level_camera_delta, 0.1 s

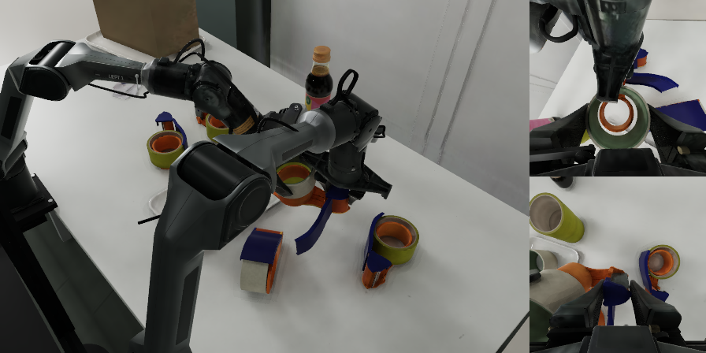R 142 607 604, 6 96 27, 86 8 -50, 40. L 54 578 630, 62 78 -3, -39 29 -87, 86. Camera 749, 0 69 73, 100 0 0

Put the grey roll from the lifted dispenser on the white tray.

R500500500500500500460 L499498501500500500459
